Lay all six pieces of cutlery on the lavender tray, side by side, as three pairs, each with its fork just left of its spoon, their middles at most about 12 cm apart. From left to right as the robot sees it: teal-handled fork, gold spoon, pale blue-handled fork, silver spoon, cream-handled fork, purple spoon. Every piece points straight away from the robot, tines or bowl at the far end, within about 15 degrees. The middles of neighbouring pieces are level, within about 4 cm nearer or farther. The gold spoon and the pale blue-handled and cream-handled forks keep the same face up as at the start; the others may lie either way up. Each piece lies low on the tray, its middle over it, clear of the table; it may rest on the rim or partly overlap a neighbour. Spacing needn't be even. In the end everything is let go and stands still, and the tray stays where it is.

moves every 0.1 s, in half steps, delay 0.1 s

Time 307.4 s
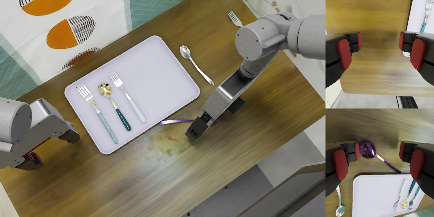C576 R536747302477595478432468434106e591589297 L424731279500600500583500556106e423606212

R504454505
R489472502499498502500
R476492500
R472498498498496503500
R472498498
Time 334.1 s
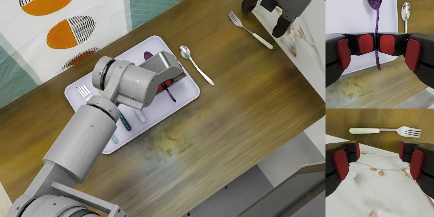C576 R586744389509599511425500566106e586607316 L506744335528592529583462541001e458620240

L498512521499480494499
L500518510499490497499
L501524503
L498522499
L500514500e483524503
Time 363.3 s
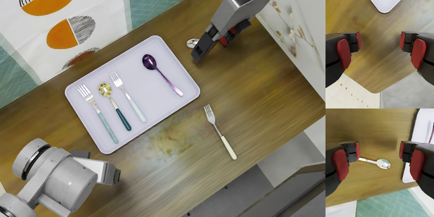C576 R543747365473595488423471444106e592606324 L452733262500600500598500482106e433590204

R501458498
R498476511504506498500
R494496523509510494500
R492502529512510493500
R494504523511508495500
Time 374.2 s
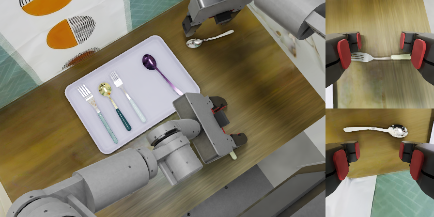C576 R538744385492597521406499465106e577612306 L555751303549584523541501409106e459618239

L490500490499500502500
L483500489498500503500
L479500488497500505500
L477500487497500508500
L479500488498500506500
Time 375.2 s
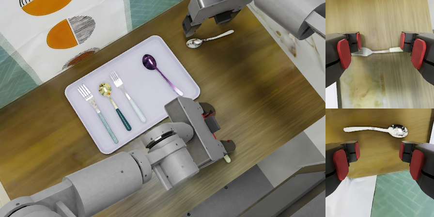C576 R538744385492597521406499465106e577612306 L545751297542589519541500409106e456614237

L479500488497500508500
L476500486497500508500
L485500490
L484500492498500503500
L479500488497500505500
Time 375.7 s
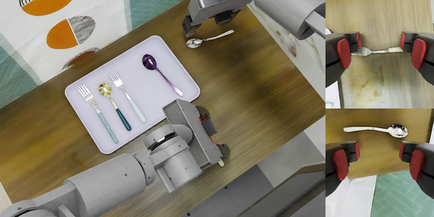C576 R538744385492597521406499465106e577612306 L541751294537591517541500409106e458610236

L477500487498500506500
L487500491
L485500490498500503500
L479500488497500505500
L476500486497500508500
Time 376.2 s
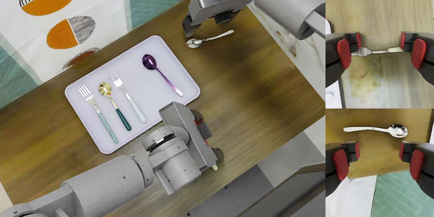C576 R538744385492597521406499465106e577612306 L536751291533593515541500409106e458609235

L484500492
L484500492499500504500
L479500488497500505500
L476502486497500505500
L485502490
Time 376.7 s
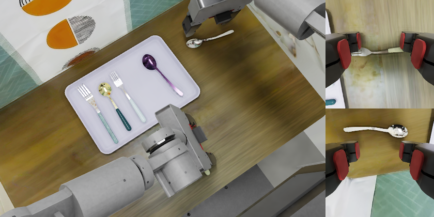C576 R538744385492597521406499465106e577612306 L530752287528595512541500409106e458606234

L487500491499500504500
L479500488498500506500
L475500488498500506500
L484500492
L484500492498500503500
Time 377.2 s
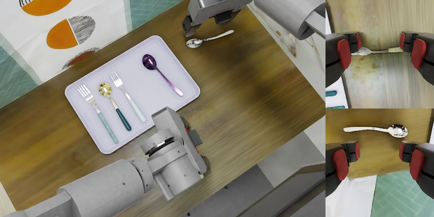C576 R538744385492597521406499465106e577612306 L525752285524596511541501409106e458605233

L480500486497500505500
L477500484495500507500e509488494
L484500492
L485502490499500504500
L477502487498500506500
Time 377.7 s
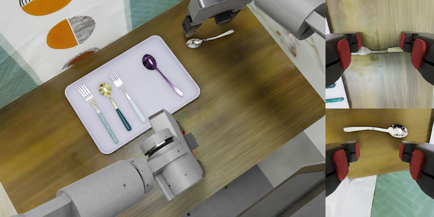C576 R538744385492597521406499465106e577612306 L521752282520598509541500409106e459603232

L477500487
L485500490498500503500
L484500492498500503500
L477502487498500506500
L476502486498500506500
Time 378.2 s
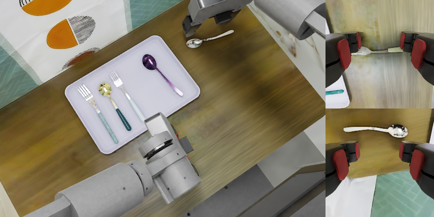C576 R538744385492597521406499465106e577612306 L516752278516598507541500409106e459601231

L484500492
L485500490498500503500
L479500488497500505500
L476500486
L483502489499500504500
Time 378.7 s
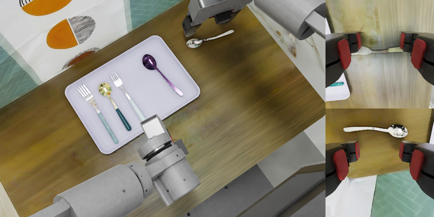C576 R538744385492597521406499465106e577612306 L510752275512599505541500409106e459600230

L484500492
L479502488498500503500
L477500487497500505500
L484500492
L487500491499500504500
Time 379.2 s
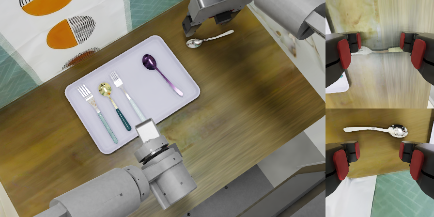C576 R538744385492597521406499465106e577612306 L505753272508600503541500409106e459599229

L483500489
L492490497
L505478506
L505466503
L506458502
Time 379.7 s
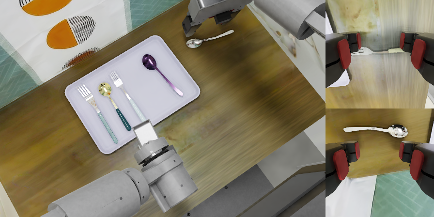C576 R538744385492597521406499465106e577612306 L503750271506600503541500409106e459597228

L499474497499484502500
L497492493497468501500
L497500491497462501500
L496500492499462502500e530478489
L496500492499464502500e530480489
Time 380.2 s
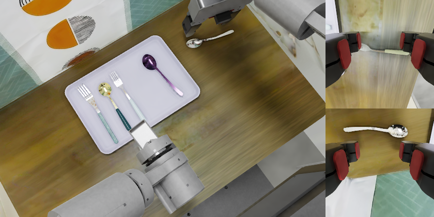C576 R538744385492597521406499465106e577612306 L504745270505600503560500420106e462593225

L496500492498464499500
L496500492498464499500
L496500492499462502500
L498500492499462502500
L496500492499464502500
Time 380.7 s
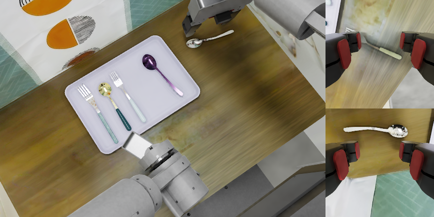C576 R538744385492597521406499465106e577612306 L503745268504600503583499445106e468589222

L496500492498464499500
L496500492498462499500e503496495
L497500493499462502500
L498500492499464502500
L497500491497464501500e505496496
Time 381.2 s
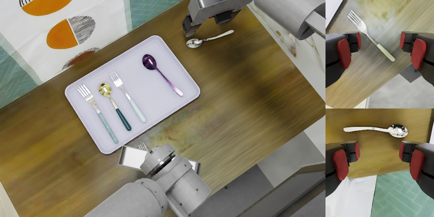C576 R538744385492597521406499465106e577612306 L501745266502600503597499477106e472587221

L497500493498464499500e498498499
L496502495500480500500
L498500496500482500500
L499500494499474502500
L499500494499476502500e494502501
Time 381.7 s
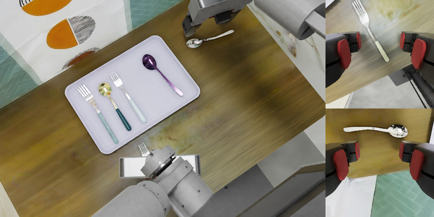C576 R538744385492597521406499465106e577612306 L500745264501600502600499502106e474586220

L498500496500480500500e486502503
L497500498500480500500
L499500494498480499500
L498500496498484499500
L498500496500484500500
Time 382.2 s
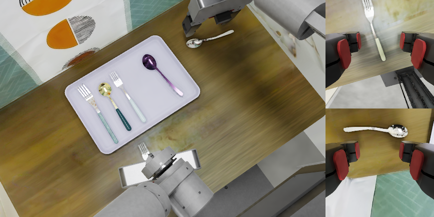C576 R538744385492597521406499465106e577612306 L500745263501600502598499520106e474586220

L499500497500482500500
L499498497500480500500e488504504
L498500496499480502500e482506505
L498500496499482502500
L499500494498482499500
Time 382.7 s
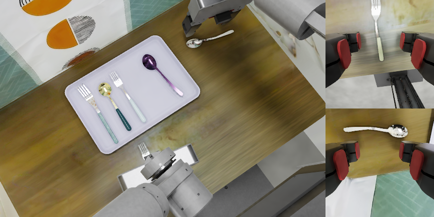C576 R538744385492597521406499465106e577612306 L499745262500600501593500537106e473585219

L501500496498482499500
L499500497500482500500
L499500497500490500500
Le489504502
Le488504504
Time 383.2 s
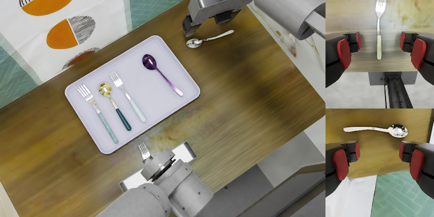C576 R538744385492597521406499465106e577612306 L499745261500600501587500549106e474585219

hold
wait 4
L500504500
L498510499500498500500
L498512499
L499510497500496500500
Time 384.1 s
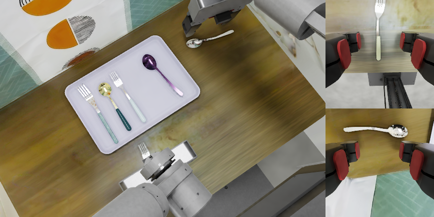C576 R538744385492597521406499465106e577612306 L499746262500600501587499549106e473586220

L498508499e486508510
L498510499e480512511
L500510500
L501508498
L498508499500498500500
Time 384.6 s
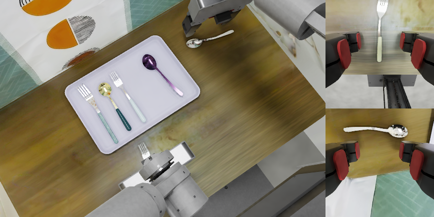C576 R538744385492597521406499465106e577612306 L498749261500600501586500551106e471588222

L498508499
L500508500e484510509
L498508499500498500500e480512511
L498508499
L501508498
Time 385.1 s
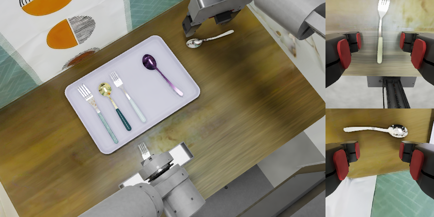C576 R538744385492597521406499465106e577612306 L498751261500600501585500552106e470589223

L501508498500498500500
L498508499
L500506500e487510508
L500504500e486510507
hold
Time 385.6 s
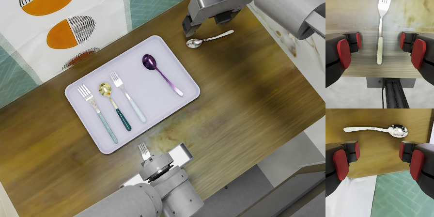C576 R538744385492597521406499465106e577612306 L498753261500600501585500553106e469590224

L500504500
L500504500
L500504500
hold
L500504500
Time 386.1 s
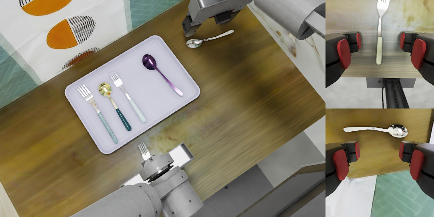C576 R538744385492597521406499465106e577612306 L499753261500600501585499553106e468591225

L500504500
L500504500
hold
hold
hold
L498498499
L498496499
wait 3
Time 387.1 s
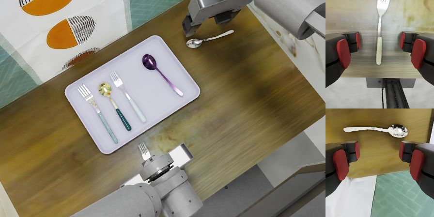C576 R538744385492597521406499465106e577612306 L499753261500600501585499553106e468591225

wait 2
L498498499500498500482
L493494500500498500482
L496498499500500500491
L499500502500500500480
L500502500500500500487e486510507
L500502500500500500494e484510506
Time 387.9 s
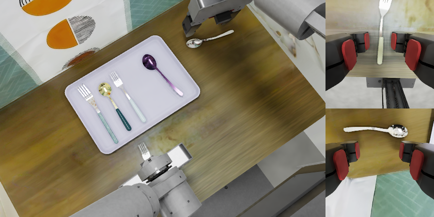C576 R538744385492597521406499465106e577612306 L497753260500600501584500553061e468591224

L500502500500500500493
L500502500500500500489
L500502500500500500512
L502502501500500500491
L500504500e487510505
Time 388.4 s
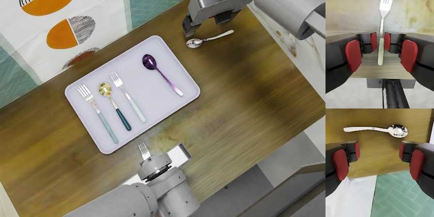C576 R538744385492597521406499465106e577612306 L497754261500600501585500553035e466592225

L500506500500498500496e486512507
L502504501500500500486
L500504500500500500505
L500506500500500500506
L500506500500500500490
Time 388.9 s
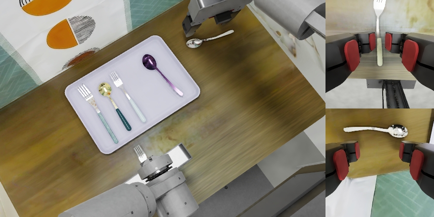C576 R538744385492597521406499465106e577612306 L498755261500600501585500553028e464594226

L500506500500500500492
L499504502500500500495e487510505
L500504500500500500496e484510506
L501504498
L500502500
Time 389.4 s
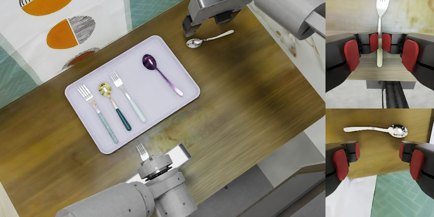C576 R538744385492597521406499465106e577612306 L497756261500600501585500553007e463595227

L500502500
L498504499500500500496
L500508493e491510506
hold
L497500501
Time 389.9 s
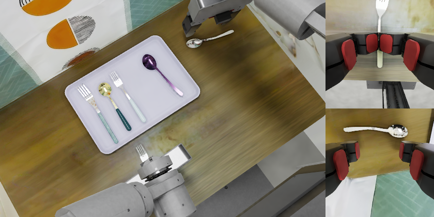C576 R538744385492597521406499465106e577612306 L497756260499600500585500553002e462596228

L502488501
L502476501
L500500500
L500500500
L501494498
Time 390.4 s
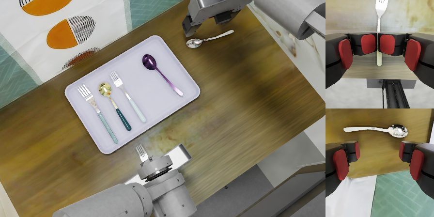C576 R538744385492597521406499465106e577612306 L498755260500600500585500553001e461595227

L500496500
hold
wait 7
L500496500
L499490502
L499472502
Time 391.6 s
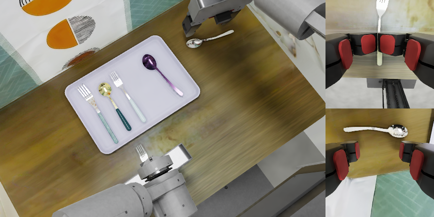C576 R538744385492597521406499465106e577612306 L497754260499600500584500553001e461595226

L500456500
L500452500
L500456500
L499474502
L499494502
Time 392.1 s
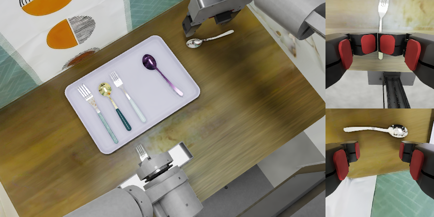C576 R538744385492597521406499465106e577612306 L497744260499600500585501553001e461590222

hold
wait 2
L490504510500502500540
L483508522500502500540
L487512515500500500540
L498514503500500500540
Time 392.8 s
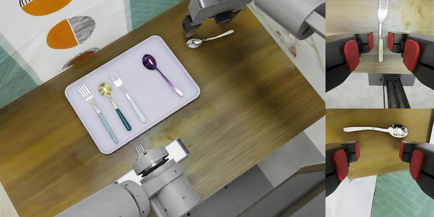C576 R538744385492597521406499465106e577612306 L495744263499600500585500553041e460590222

L500508500500500500540e512496501
L500502500500500500534e509494497
L500500500500500500526
L500500500500500500510
hold
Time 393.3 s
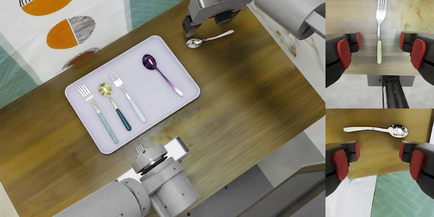C576 R538744385492597521406499465106e577612306 L496746263500600501585500553106e461590223

hold
L498504499501498498500
L497510498
L497512498501498498500
L497510498502496497500
L497508498
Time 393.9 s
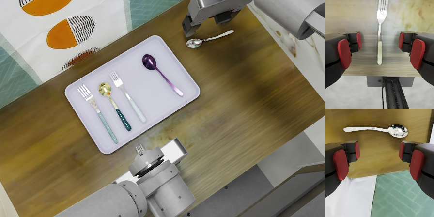C576 R538744385492597521406499465106e577612306 L495747263501600502584498554106e461590222

L498506499
L498508499501498498500
L498506499
L498506499
L500504500
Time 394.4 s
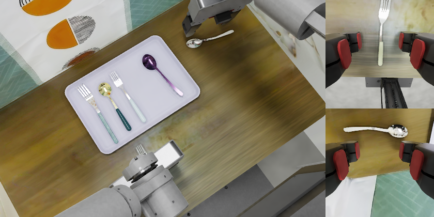C576 R538744385492597521406499465106e577612306 L494749262503600502583496555106e460590222

L500504500
L500506500
L500506500
L500504500
L500504500
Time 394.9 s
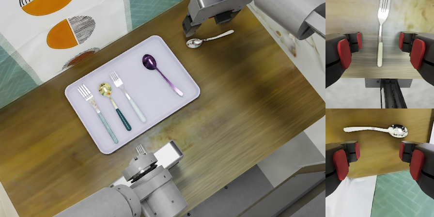C576 R538744385492597521406499465106e577612306 L495750263503600503583496555106e460591223

L500506500
L500506500
hold
L500504500
L500506500
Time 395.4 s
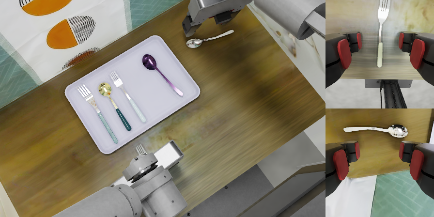C576 R538744385492597521406499465106e577612306 L495751263503600503583496555106e460591223

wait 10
L500502500
hold
L500502500
L500504500
hold
L500504500
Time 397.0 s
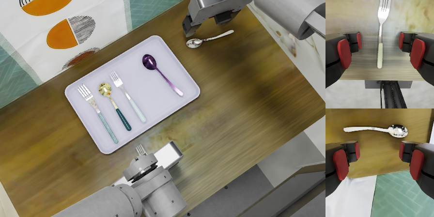C576 R538744385492597521406499465106e577612306 L495753263503600503583496555106e461592224

hold
L500504500
hold
hold
hold
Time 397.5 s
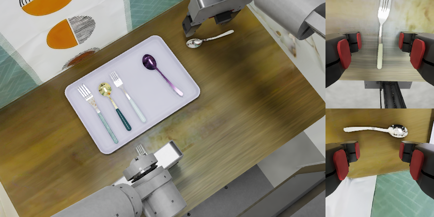C576 R538744385492597521406499465106e577612306 L494753263503600503583496556106e461592224

hold
hold
hold
L500498500
L500496500
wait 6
L500502500
L500504500
hold
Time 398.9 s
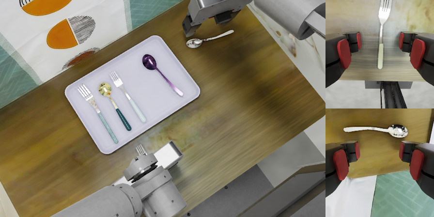C576 R538744385492597521406499465106e577612306 L494753263503600503583496556106e461592224

L501504498
hold
L502500501
L500498500
hold
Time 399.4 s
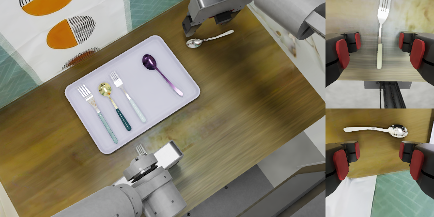C576 R538744385492597521406499465106e577612306 L495753263503600503583496556106e461592224

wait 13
L501498498499500502484
L503496495498498503484
L501498496498498503485
L501502498499498502483
L500502500500500500482
L501502498500500500493e488506504
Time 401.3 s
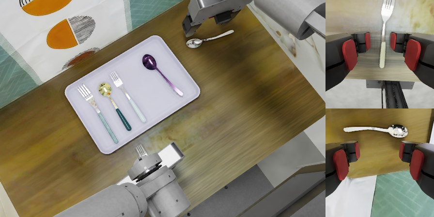C576 R538744385492597521406499465106e577612306 L494754261501600501583499556050e462592225

L503502499500500500509e488508504
L502502501500500500487
L500500500500500500508
L500502500500500500491
L502504501500500500496
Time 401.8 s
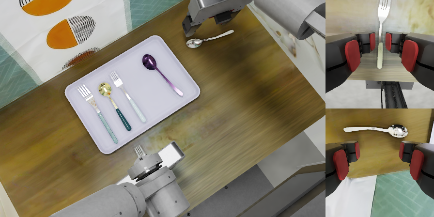C576 R538744385492597521406499465106e577612306 L494754262501600502583498556036e461593225

L502504501500498500509
L500504500500498500491
L500504500
L500504500500500500524
L502504501500500500489e489510505
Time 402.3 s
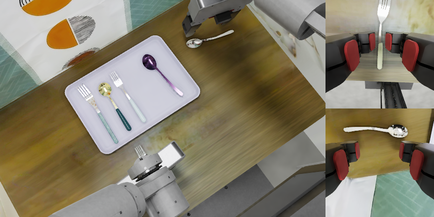C576 R538744385492597521406499465106e577612306 L495755262501600502583498556031e461593225

L502504501500500500493e488510507
L502504501
L508508496e493510507
L504506498500500500486
L508516488498500499488e491518513
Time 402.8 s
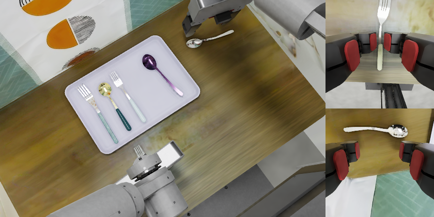C576 R538744385492597521406499465106e577612306 L494755263501600502583498556017e460594226

L505508496e486516510
L502502501
L503504499500500500491
L503514492497500501490e498514511
L501506498
